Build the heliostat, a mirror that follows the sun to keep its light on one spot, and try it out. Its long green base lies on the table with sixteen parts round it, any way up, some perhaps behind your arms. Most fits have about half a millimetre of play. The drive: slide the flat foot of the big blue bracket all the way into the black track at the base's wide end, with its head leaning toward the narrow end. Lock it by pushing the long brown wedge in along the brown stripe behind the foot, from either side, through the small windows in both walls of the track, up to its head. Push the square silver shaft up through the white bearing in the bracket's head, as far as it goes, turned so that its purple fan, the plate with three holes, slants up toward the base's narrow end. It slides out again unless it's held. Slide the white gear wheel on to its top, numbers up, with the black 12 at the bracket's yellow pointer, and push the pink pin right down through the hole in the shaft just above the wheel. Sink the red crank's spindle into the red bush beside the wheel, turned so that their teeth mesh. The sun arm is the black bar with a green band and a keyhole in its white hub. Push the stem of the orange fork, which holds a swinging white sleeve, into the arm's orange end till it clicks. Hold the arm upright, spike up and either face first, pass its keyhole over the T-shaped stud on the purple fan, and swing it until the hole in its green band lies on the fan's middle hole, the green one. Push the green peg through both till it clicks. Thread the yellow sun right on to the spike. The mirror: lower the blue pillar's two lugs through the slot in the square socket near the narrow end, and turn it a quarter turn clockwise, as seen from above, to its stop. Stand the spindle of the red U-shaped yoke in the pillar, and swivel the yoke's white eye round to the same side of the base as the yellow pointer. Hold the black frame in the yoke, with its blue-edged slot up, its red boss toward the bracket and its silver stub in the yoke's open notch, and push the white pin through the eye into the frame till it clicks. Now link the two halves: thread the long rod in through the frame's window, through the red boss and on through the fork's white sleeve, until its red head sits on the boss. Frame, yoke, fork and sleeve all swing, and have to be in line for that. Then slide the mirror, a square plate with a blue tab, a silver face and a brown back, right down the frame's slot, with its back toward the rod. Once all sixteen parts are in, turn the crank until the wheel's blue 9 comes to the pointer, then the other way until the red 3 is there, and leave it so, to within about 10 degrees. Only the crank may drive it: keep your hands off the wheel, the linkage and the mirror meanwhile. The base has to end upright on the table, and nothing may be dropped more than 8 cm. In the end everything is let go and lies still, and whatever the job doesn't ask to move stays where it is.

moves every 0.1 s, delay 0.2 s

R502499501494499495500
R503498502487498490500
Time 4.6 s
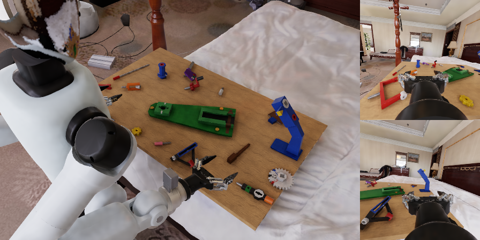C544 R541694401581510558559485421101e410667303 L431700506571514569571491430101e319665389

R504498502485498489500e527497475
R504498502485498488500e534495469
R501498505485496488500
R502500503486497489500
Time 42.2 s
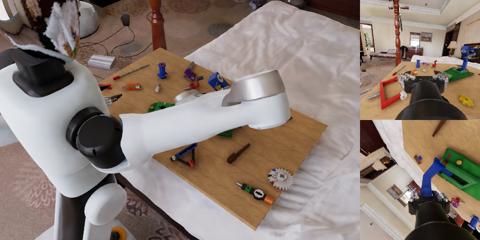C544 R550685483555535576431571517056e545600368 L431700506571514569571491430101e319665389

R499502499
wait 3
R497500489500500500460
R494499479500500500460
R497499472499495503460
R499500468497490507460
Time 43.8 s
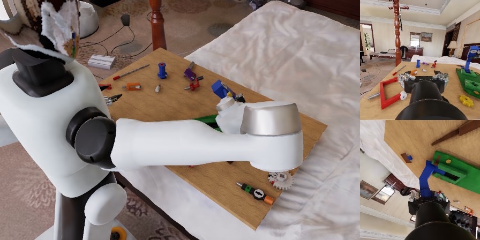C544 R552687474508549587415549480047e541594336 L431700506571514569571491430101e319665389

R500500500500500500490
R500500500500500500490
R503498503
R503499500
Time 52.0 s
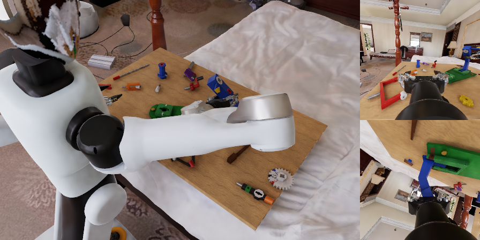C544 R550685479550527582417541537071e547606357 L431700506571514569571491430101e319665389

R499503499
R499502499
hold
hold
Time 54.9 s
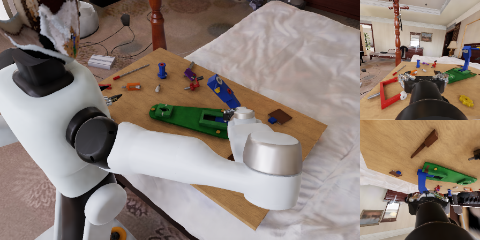C544 R552693464498552586400505495000e540602327 L431700506571514569571491430101e319665389

R527524504495489511500
R526526506495490511500
R525525507495492509500
R520519505497494506500
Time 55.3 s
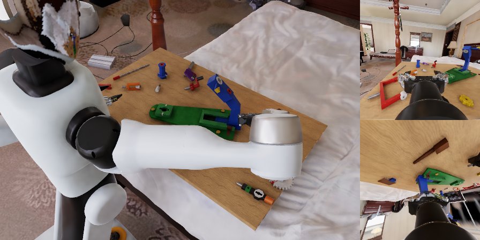C544 R559702465473555579404485477000e545604342 L431700506571514569571491430101e319665389

R514515507499497503500
R509514509499499501500
R504511509499498501500
R503508507
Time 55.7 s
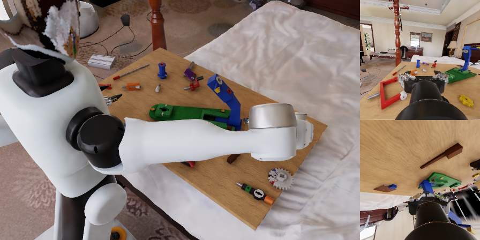C544 R564709467464556575407478472000e547610354 L431700506571514569571491430101e319665389

R504507506500500501500
R502505505500499502500
R503505506
R504505506
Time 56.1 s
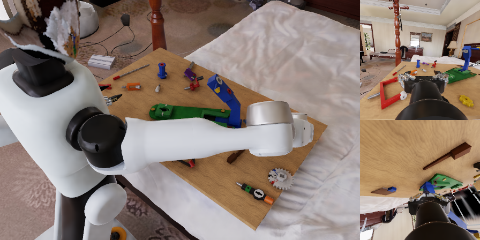C544 R564712469461555574408476469000e548613359 L431700506571514569571491430101e319665389

R502505505500499501500
R501503504
R502501503
R501499501
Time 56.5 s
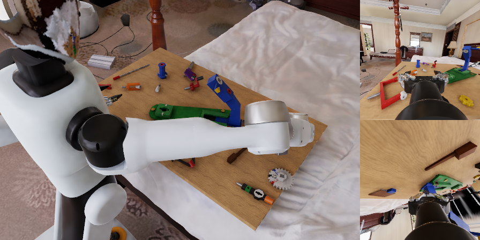C544 R565715471460555573409475469000e548616362 L431700506571514569571491430101e319665389

R501498501
R501498501
R501498501
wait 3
R497500501
R494500502
R493500502
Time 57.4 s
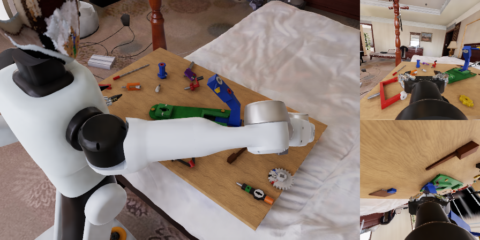C544 R565715471460555573408475469000e548616363 L431700506571514569571491430101e319665389

R493500501
R493500501
R493501501
R493501500
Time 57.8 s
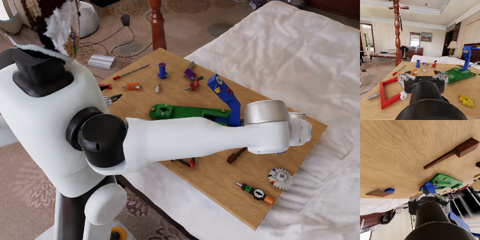C544 R562714472460555574408475469000e548615362 L431700506571514569571491430101e319665389

R491501500
R490502501
R490502501
R489502500
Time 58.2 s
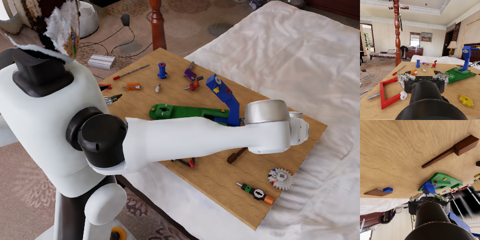C544 R560714473460555574408475469000e548614362 L431700506571514569571491430101e319665389

R490502500
R490502500
R490502500
R489502500499500500500
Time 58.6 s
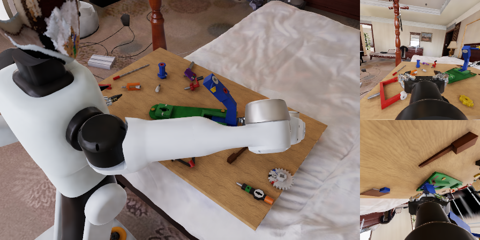C544 R558714474461555574408475469000e548613361 L431700506571514569571491430101e319665389

R490502500
R489501500
R490502500
R490502500
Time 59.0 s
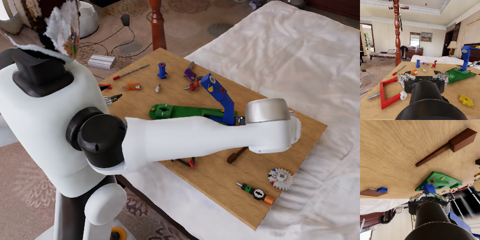C544 R555714475461555574408476470000e547612361 L431700506571514569571491430101e319665389

R490502500
R490502500
R490502500
R489502500
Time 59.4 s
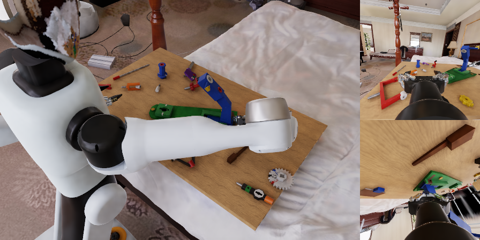C544 R553714475461555574408475470000e547612361 L431700506571514569571491430101e319665389

R490502499
R490502499
R490502500
R490502500
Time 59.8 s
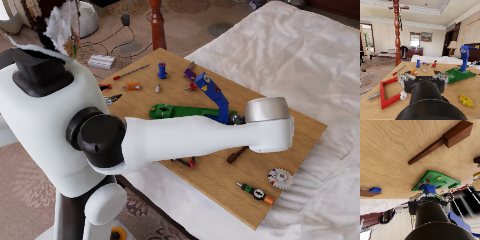C544 R550714476461555574408475470000e547611360 L431700506571514569571491430101e319665389

R492502499
R493502499
R493502499
R493502499
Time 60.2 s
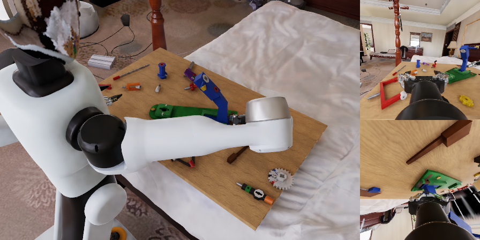C544 R550714476462555574408476471000e547611360 L431700506571514569571491430101e319665389

R493502499
R493502499
R493502499
R493502499
R501499493
R508496488500500501500
R509496490
R510487485502504506500
R508475478505507511500
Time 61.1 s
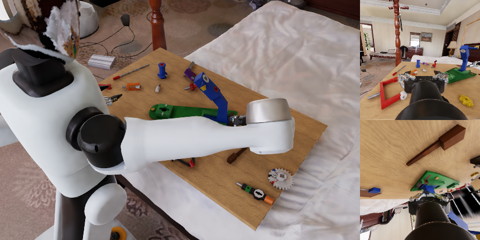C544 R551713473461554574408474470000e547611356 L431700506571514569571491430101e319665389

R508484483503506507500
R502495495
R499498501
hold
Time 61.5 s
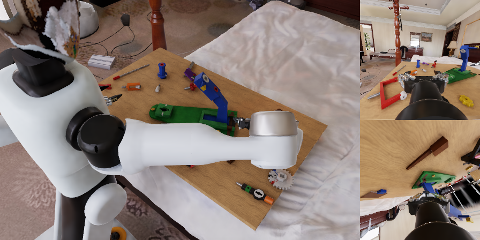C544 R553707467460548578409467474000e547611349 L431700506571514569571491430101e319665389

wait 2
R500491496503504507532
R500482492506508514532
R499483488506509516525
R497484489506509516507
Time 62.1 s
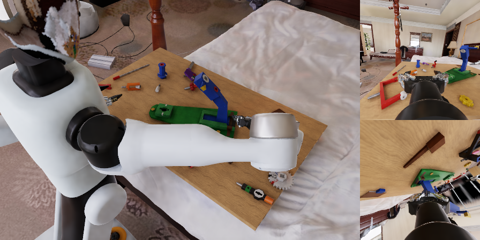C544 R553702466461540583412459478025e547612346 L431700506571514569571491430101e319665389

R496484491506509516500
R496486490505509517500
R495487490505509517500
R496488490506509516500
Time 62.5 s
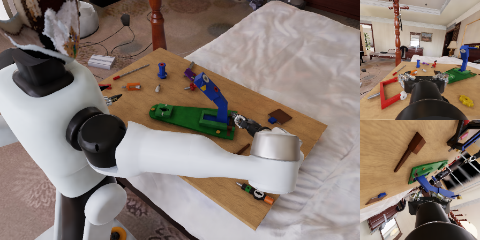C544 R552695463464525590420443484031e546615337 L431700506571514569571491430101e319665389

R495489490506509516500
R496490490505509517500
R495491490505509517500
R495492491505509516500
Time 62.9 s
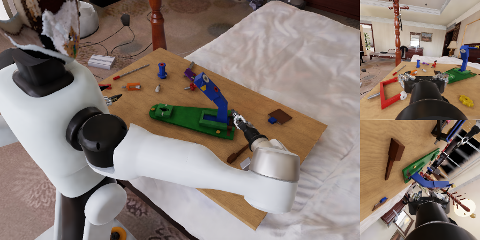C544 R551689459474508596436424489031e543618329 L431700506571514569571491430101e319665389

R495494491505508517500
R496494490505508517500
R496496490504509517500
R495496490505509517500e498500494
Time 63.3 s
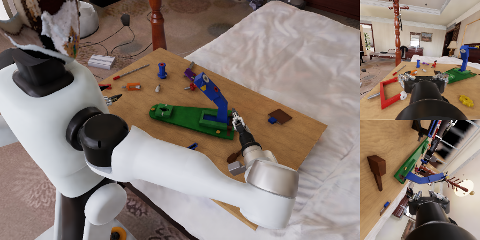C544 R551685456487495599455411490031e541621324 L431700506571514569571491430101e319665389

R494496491505509516500e499499498
R494499491503509516500
R495497490504508517500
R495499489504508517500
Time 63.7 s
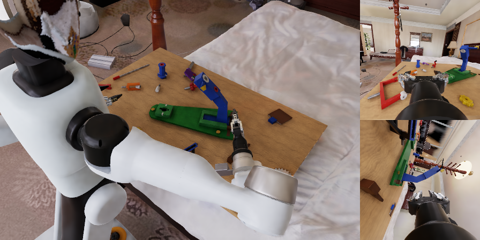C544 R550683452504487599476404488031e540622321 L431700506571514569571491430101e319665389

R495499491504509517500
R495499491504509517500e502498503
R494500491503509517500e503496505
R493501492503508517500
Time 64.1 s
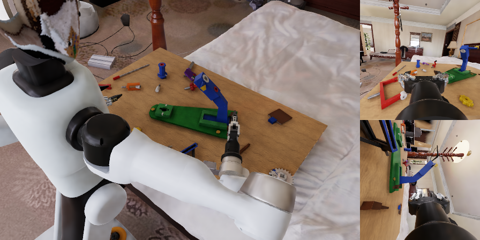C544 R550682448521483596499401483031e539623319 L431700506571514569571491430101e319665389

R493500491503508517500
R495501491503508517500
R495499491503509517500e501499502
R495500491503509518500e502497504
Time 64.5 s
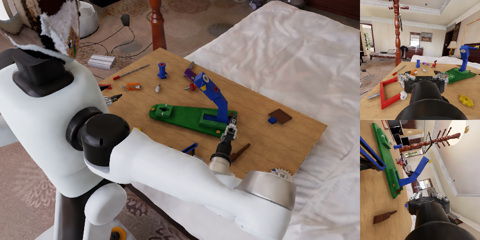C544 R549683445535486593518404479031e540623319 L431700506571514569571491430101e319665389

R493501492503508518500
R494501491503508517500
R494502491503508517500
R495502491502508518500
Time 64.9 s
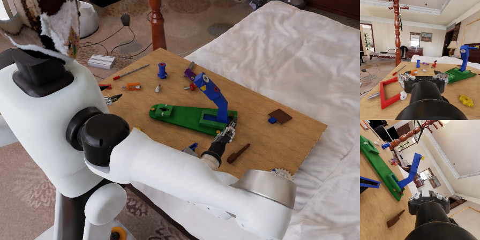C544 R548683440552494585541414470031e539623319 L431700506571514569571491430101e319665389

R495503491502508518500
R495502492502508517500e501496502
R495504492502508517500e501495503
R493504493502507518500
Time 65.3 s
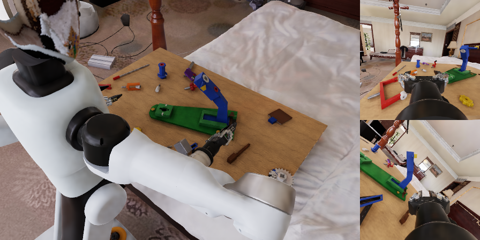C544 R548685436563507577557428461031e539623317 L431700506571514569571491430101e319665389

R494505491502508518500
R496505492502508517500
R496507492501507517500
R496507492501507517500
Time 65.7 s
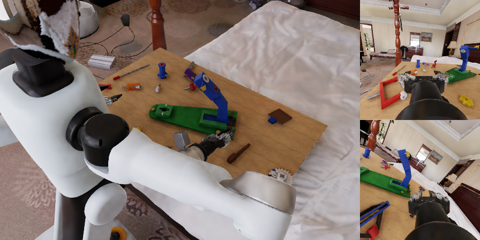C544 R546689432568523570568445452031e538621316 L431700506571514569571491430101e319665389

R496508492501508517500e496494493
R496509493501508518500
R496510493501507518500
R497511492501507517500
